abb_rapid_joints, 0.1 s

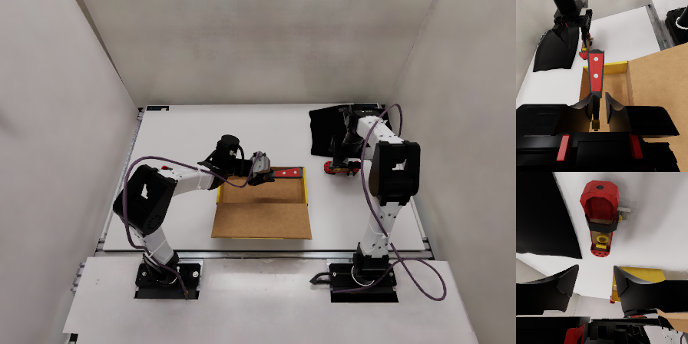R joints 1 115 89 -57 -1 98, 413 -264 77, 13 1 -99, -98 13 -12, 69. L joints -32 99 53 19 48 36, 306 -29 137, 9 -95 -30, -97 -1 -25, 24. Camera -209 2 946, 54 2 -84, 1 -100 -2
T_ROB_R: MoveAbsJ [0.6,114.9,89.2,-57.5,-0.7,98.2], vmax, fine, tool0;
T_ROB_R: g_MoveTo 69.2;
T_ROB_L: MoveAbsJ [-32.4,99.0,52.7,18.5,48.3,36.3], vmax, fine, tool0;
T_ROB_L: g_MoveTo 24.3;

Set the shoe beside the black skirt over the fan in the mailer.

T_ROB_R: MoveAbsJ [0.6,114.9,89.0,-58.0,-0.4,98.6], vmax, fine, tool0;
T_ROB_R: g_MoveTo 69.7;
T_ROB_L: MoveAbsJ [-32.3,101.8,52.3,16.2,49.1,35.9], vmax, fine, tool0;
T_ROB_L: g_MoveTo 0.0;
